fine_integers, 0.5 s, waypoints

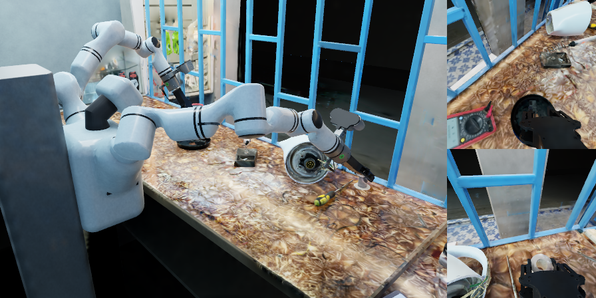R 606 -472 79, 75 -17 -64, -21 -98 0, 45. L 480 221 117, 33 -38 -86, -77 -64 0, 38. Camera -335 -907 559, 60 70 -39, 76 -66 0
60619,-47229,7881,27449,-2912,12894,4537,47977,22123,11715,25726,-12029,6969,3819

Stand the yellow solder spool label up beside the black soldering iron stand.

53613,-40171,10710,31314,-6342,10820,0,46171,14975,14905,22616,-9212,9358,4392
